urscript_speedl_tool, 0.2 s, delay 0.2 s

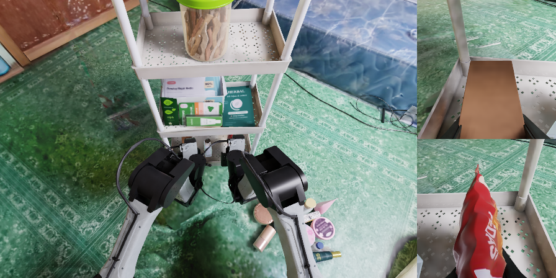R 92 767 444, -1 34 94, 100 -1 2, 17. L -87 776 438, -19 29 94, 98 0 20, 40. Camera 900, -1 85 52, 100 1 0

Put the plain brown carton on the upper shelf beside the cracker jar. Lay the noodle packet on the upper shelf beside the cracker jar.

speedl(in_tool([-0.001, -0.001, 0.001, 0.00, 0.00, 0.00]), a=5) # right
rq_move(226) # right
speedl(in_tool([-0.002, 0.000, 0.000, 0.00, 0.00, 0.00]), a=5) # left
rq_move(164) # left
